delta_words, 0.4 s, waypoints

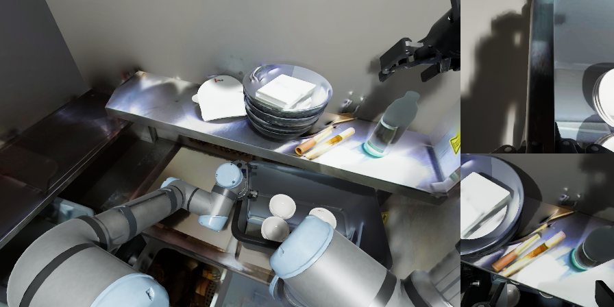R 366 241 458, 1 87 50, 100 -1 0, 87. L 69 809 532, 22 91 36, 97 -15 -20, 10. Camera 974, 1 72 69, 100 -2 0

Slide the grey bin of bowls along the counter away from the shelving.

L right 8 up 3 tipaway 0 close 10
